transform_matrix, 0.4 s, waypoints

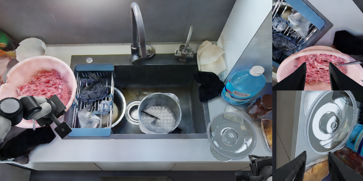R 194 -455 323, 56 13 -82, 79 19 58, 33. L 329 276 420, 9 3 -100, -66 75 -4, 35. Camera 46 -44 1287, 41 3 -91, 2 -100 -2
right matrix: -0.230 0.793 0.564 0.194 0.973 0.190 0.130 -0.455 -0.004 0.579 -0.816 0.323; gripper: 0.033
left matrix: -0.743 -0.664 0.086 0.329 -0.664 0.747 0.028 0.276 -0.083 -0.036 -0.996 0.420; gripper: 0.035

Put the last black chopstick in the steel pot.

right gripper: 0.034
left matrix: -0.835 -0.543 0.095 0.300 -0.545 0.838 0.001 0.393 -0.081 -0.051 -0.995 0.412
